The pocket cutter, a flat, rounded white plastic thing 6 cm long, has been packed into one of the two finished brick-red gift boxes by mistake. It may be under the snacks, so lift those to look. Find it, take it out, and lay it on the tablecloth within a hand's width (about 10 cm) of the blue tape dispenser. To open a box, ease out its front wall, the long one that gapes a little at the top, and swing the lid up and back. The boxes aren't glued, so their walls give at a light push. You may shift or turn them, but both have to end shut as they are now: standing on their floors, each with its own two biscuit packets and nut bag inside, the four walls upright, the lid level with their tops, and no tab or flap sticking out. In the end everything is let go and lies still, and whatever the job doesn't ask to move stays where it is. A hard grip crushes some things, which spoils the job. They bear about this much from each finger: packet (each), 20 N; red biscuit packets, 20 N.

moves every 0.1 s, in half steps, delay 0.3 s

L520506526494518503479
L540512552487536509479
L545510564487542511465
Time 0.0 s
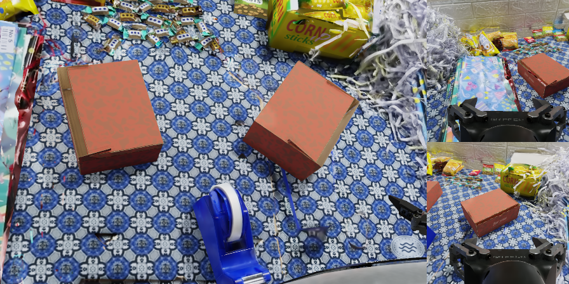C558 R625675342466562571591503541102e641632199 L456668324511553584599500487102e476625175

L545512560487540511476e337472596
L545514560487540511466e338452613
L545520558485540511476
L541522560485540511475
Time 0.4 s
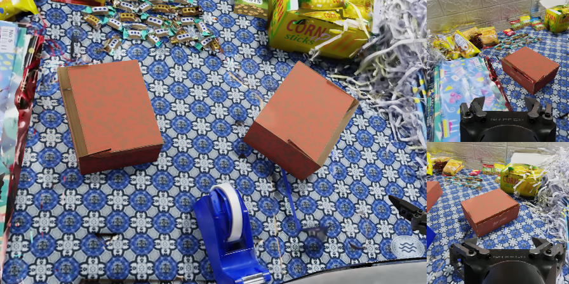C558 R625675342466562571591503541102e641632199 L465670334527561575593503464070e454625188

L539524562487540511486e381398664
L537528561487540511492e391338691
L531534559485540513500
L525538558483540515500e508586637
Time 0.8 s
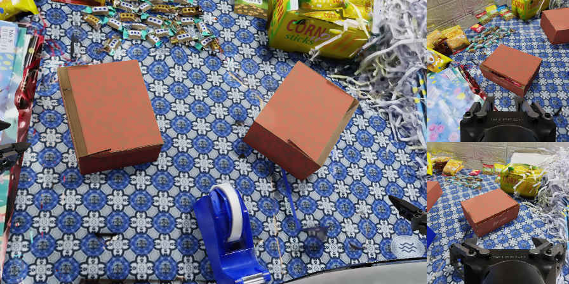C558 R625675342466562571591503541102e641632199 L477674347543570557577505437035e426615215

L548536572483546513500e535628658
L561532588483552515500e546612689
L561532590481554514500e555576703
L539534564489532509500e541534636
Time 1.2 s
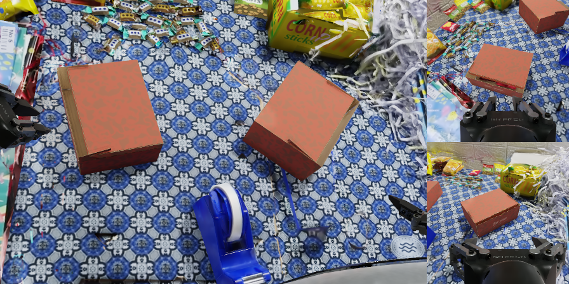C558 R625675342466562571591503541102e641632199 L484680356550577539559503419030e416608242

L507536533498506504500
L492528503
L502506502
L500498504
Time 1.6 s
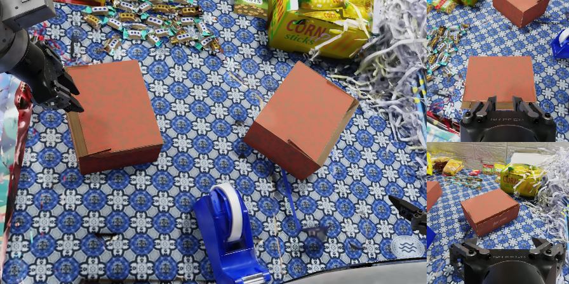C558 R625675342466562571591503541102e641632199 L494687369553583518535499406030e424622270

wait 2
L495514510
L491532515
L489540507501500494500
L492540499503500488500
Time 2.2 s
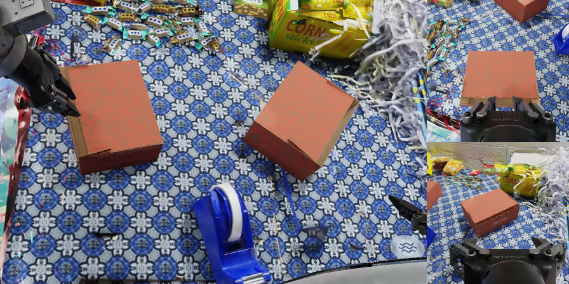C558 R625675342466562571591503541102e641632199 L494689370552584518535498406030e424623270

L488540495506498478500
L484538495509498471500
L472542494509496471500
L472542494507496470500
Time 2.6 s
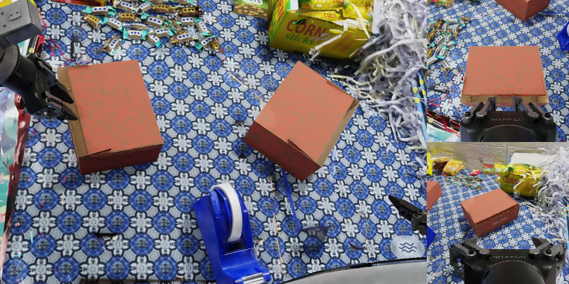C558 R625675342466562571591503541102e641632199 L493696371558579519533499406030e425626269

L513528507503498484500
L555516519
L555478517
L522456506
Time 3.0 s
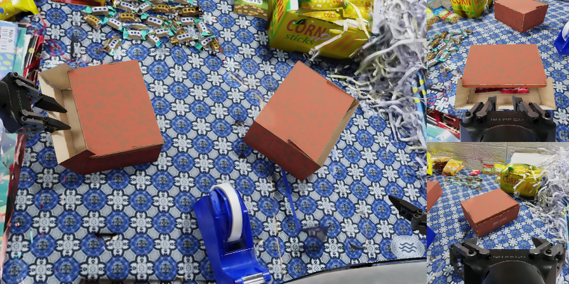C558 R625675342466562571591503541102e641632199 L491703371573564525534498406030e426629263

L511432507
L523416510
L543412516
L553416519e508504521
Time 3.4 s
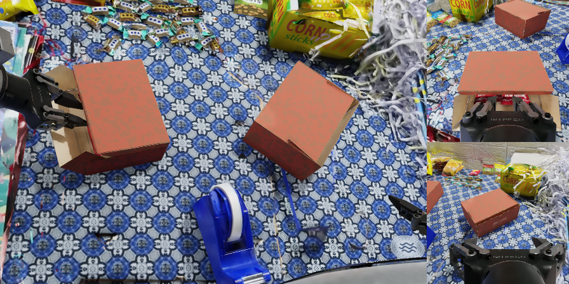C558 R625675342466562571591503541102e641632199 L498699373573564524534497406030e428631265

L567422520e516510529
L572426522
L576440525
L580452525
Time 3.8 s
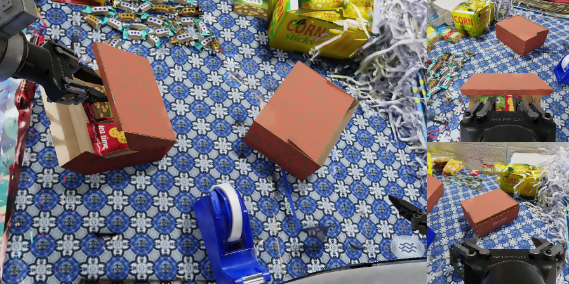C558 R625675342466562571591503541102e641632199 L506683376573564525535497406030e428630269

L588470526
L592482530
L510500499495500510511
L422510471492500521511
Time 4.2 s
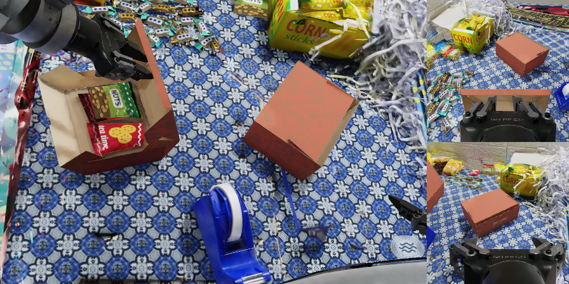C558 R625675342466562571591503541102e641632199 L522672382573564525534497406030e432632277

L378512469492498527519
L393510465492500527514
L393512463492500527520
L391510461492500525514e456434472
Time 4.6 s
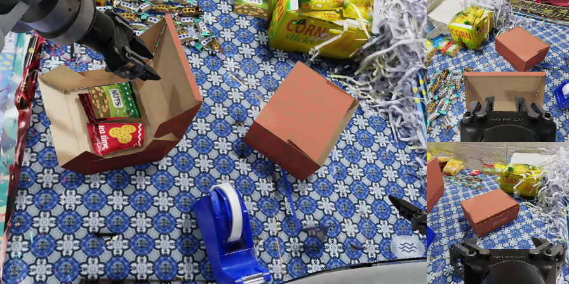C558 R625675342466562571591503541102e641632199 L519672380566571522534497406041e432629281

L422510473494500520508e467444481
L451508482495500514500
L483504488497502506500
L492500497
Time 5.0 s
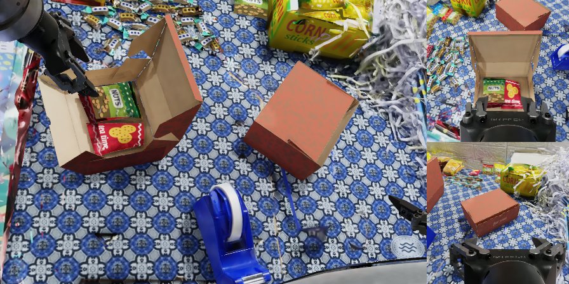C558 R625675342466562571591503541102e641632199 L497674373552584518535498406063e424618276

hold
hold
hold
L533482513495498512487
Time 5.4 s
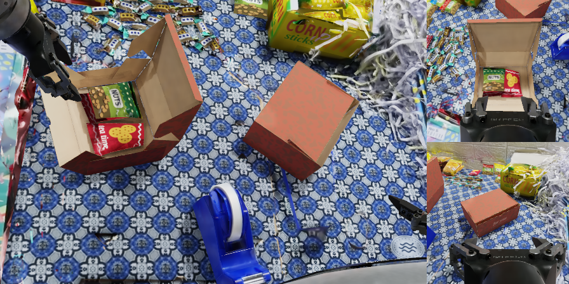C558 R625675342466562571591503541102e641632199 L493675371549586516535498406063e422613276

L541480514495498512487
Re522480498 L560468521492498525491e524244620
Re528474496 L574464526489496533484e589192652
R498504496 L591452536488494543486e664166671
L580450551490490549483e710190654
